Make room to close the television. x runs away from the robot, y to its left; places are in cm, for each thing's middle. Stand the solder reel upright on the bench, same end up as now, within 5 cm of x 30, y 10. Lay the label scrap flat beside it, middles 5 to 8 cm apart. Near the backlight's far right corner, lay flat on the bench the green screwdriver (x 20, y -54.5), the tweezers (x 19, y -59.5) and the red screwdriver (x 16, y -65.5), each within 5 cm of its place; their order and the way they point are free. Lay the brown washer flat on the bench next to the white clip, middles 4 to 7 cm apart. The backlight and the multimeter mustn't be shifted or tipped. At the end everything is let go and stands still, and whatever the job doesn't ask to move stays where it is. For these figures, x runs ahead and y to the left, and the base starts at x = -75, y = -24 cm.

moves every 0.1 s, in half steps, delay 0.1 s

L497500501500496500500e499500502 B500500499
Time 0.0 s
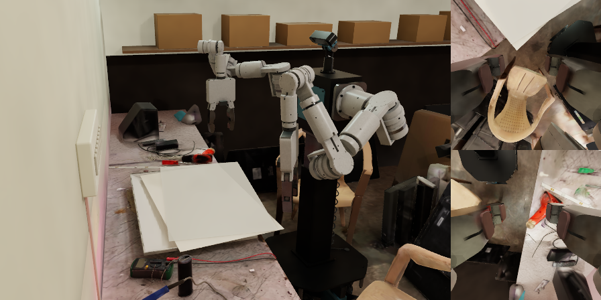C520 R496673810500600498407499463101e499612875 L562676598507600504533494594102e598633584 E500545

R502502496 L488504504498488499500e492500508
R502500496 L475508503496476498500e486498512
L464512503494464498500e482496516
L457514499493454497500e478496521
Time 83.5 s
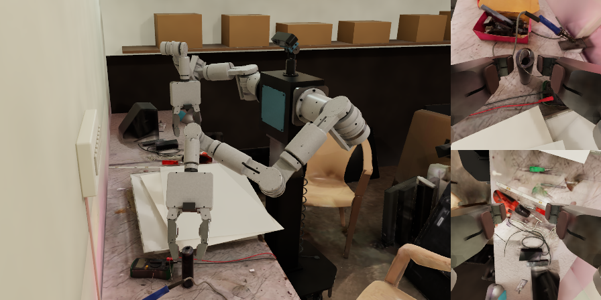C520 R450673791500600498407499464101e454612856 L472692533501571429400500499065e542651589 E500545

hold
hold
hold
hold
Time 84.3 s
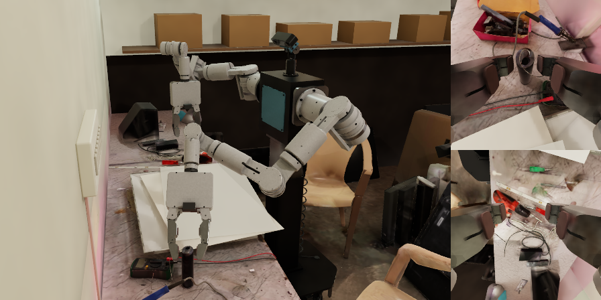C520 R450673791500600498407499464101e454612856 L472692533501571429400500499065e542651589 E500545

hold
hold
hold
hold
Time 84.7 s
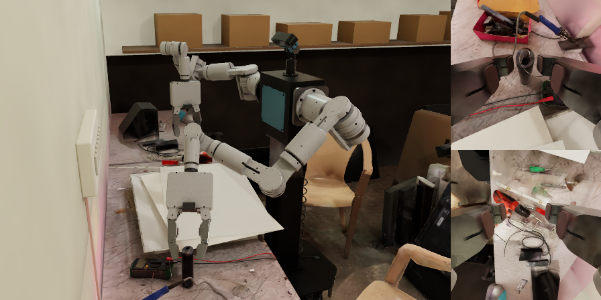C520 R450673791500600498407499464101e454612856 L472692533501571429400500499065e542651589 E500545

hold
hold
hold
hold
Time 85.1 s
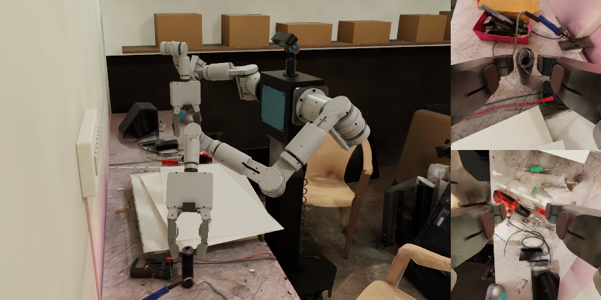C520 R450673791500600498407499464101e454612856 L472692533501571429400500499065e542651589 E500545

hold
hold
hold
hold
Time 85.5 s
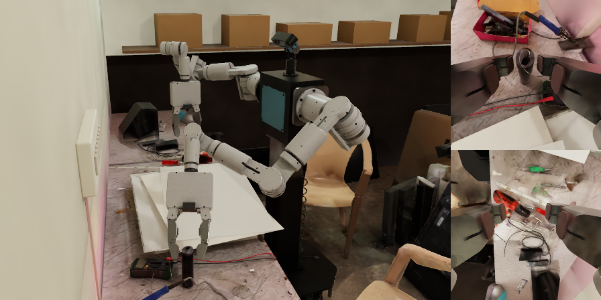C520 R450673791500600498407499464101e454612856 L472692533501571429400500499066e542651589 E500545

hold
hold
hold
hold
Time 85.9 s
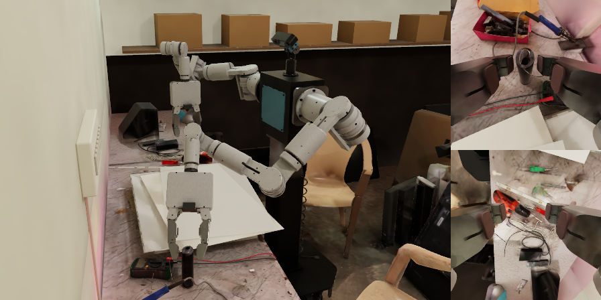C520 R450673791500600498407499464101e454612856 L472692533501571429400500499064e542651589 E500545

hold
hold
hold
L500500500500500500473
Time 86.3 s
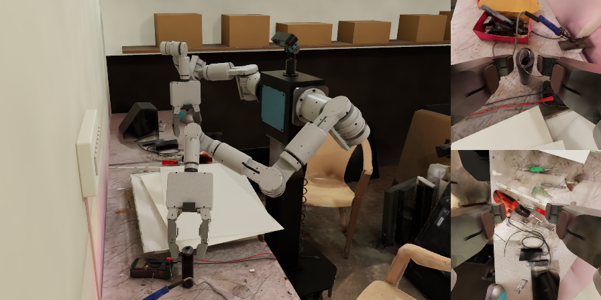C520 R450673791500600498407499464101e454612856 L472692533501571429400500499064e542651589 E500545

L500500500500500500475
hold
hold
L500500500500500500505
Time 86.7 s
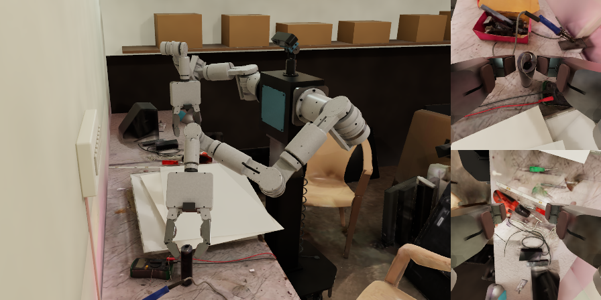C520 R450673791500600498407499464101e454612856 L472692533501571429400500499038e542651589 E500545

hold
L500500500500500500507
hold
hold
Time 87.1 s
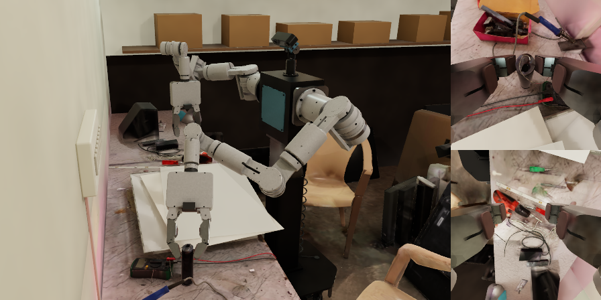C520 R450673791500600498407499464101e454612856 L472692533501571429400500499038e542651589 E500545

L500500500500500500505
hold
hold
hold
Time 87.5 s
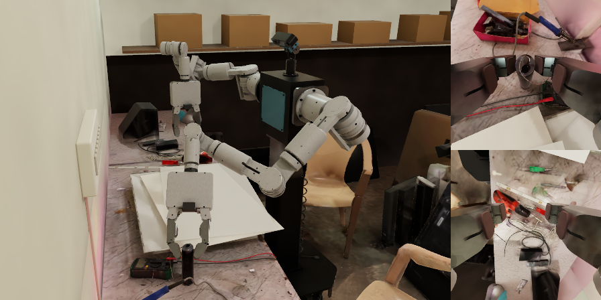C520 R450673791500600498407499464101e454612856 L472692533501571429400500499038e542651589 E500545

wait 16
L500496500
L500490500
L500488500
L500488500
L500488500
L500488500
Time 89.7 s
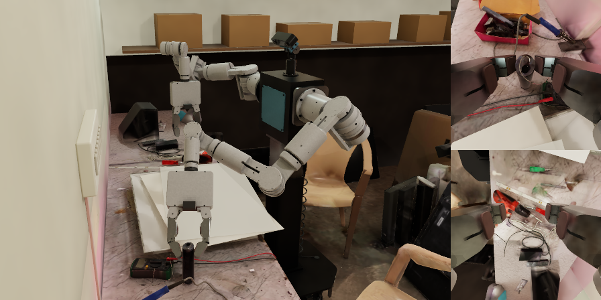C520 R450673791500600498407499464101e454612856 L473691533501571429400500499038e541650589 E500545

L500492500
hold
hold
hold
